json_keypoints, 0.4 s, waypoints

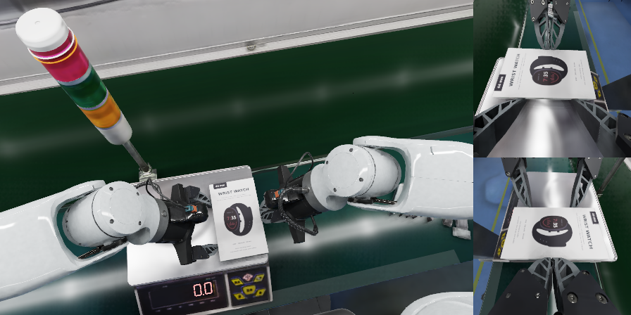R 256 -81 128, 6 55 -83, 100 -5 4, 0. L 257 34 126, 1 -57 -82, -100 3 -3, 79. Camera 106 11 782, 41 -8 -91, -20 -98 0
{"right": {"points": [248.7, -146.6, 228.3, 245.8, -80.0, 128.0, 265.7, -81.1, 128.7]}, "left": {"points": [256.6, 102.3, 224.3, 208.1, 35.5, 124.1, 306.8, 32.7, 127.0]}}

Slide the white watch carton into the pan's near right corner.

{"right": {"points": [235.9, -143.9, 220.8, 231.6, -75.9, 121.5, 251.6, -76.7, 122.1]}, "left": {"points": [244.5, 99.7, 216.9, 195.0, 32.1, 117.8, 293.6, 28.2, 120.4]}}
